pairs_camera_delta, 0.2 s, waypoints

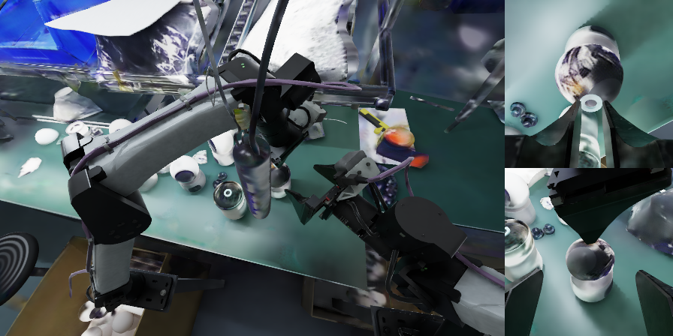R 114 27 424, -62 -61 49, 77 -58 25, 87. L 65 -20 491, 38 29 88, 58 66 -47, 19. Camera 695, -11 -51 -86

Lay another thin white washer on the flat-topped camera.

R: position x=+0 y=+0 z=+0 rotation rx=+0.1 ry=+0.0 rz=+0.1 grip=+1 | L: position x=+3 y=+7 z=+16 rotation rx=-1.5 ry=-1.9 rz=+0.8 grip=-12
